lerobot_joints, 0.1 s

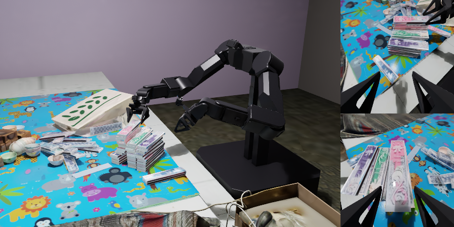R joints -55 8 36 -46 -36 34 44, 655 -19 172, 46 62 -64, 80 -60 -1, 72. L joints 34 -45 -23 92 59 -18 -63, 520 279 233, 57 -42 -71, -60 -80 -1, 72. Camera 1076 1686 853, -32 -88 -34, -94 34 0
{"right_j1.pos": -55.3, "right_j2.pos": 8.0, "right_j3.pos": 35.6, "right_j4.pos": -46.0, "right_j5.pos": -35.5, "right_j6.pos": 34.3, "right_j7.pos": 43.7, "right_grip.pos": 72, "left_j1.pos": 34.1, "left_j2.pos": -45.5, "left_j3.pos": -22.8, "left_j4.pos": 91.5, "left_j5.pos": 58.7, "left_j6.pos": -17.8, "left_j7.pos": -63.4, "left_grip.pos": 72}

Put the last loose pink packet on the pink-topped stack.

{"right_j1.pos": -55.3, "right_j2.pos": 8.0, "right_j3.pos": 35.6, "right_j4.pos": -46.0, "right_j5.pos": -35.5, "right_j6.pos": 34.3, "right_j7.pos": 43.7, "right_grip.pos": 77, "left_j1.pos": 34.1, "left_j2.pos": -45.5, "left_j3.pos": -22.8, "left_j4.pos": 91.5, "left_j5.pos": 58.7, "left_j6.pos": -17.8, "left_j7.pos": -63.4, "left_grip.pos": 72}
